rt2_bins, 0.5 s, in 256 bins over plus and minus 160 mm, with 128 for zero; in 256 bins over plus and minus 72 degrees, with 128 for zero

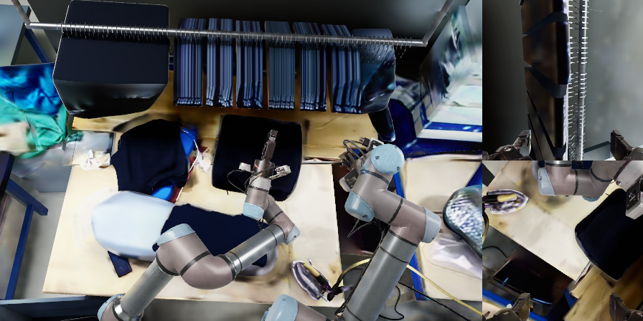R 503 -398 578, 27 -2 -96, 80 57 21, 87. L 726 -164 475, 89 -24 38, -39 -1 92, 88. Camera -10 -1 1738, 44 -3 -90, -1 -100 3

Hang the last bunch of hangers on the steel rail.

1 128 128 128 128 128 128 0 128 128 128 128 128 128 0
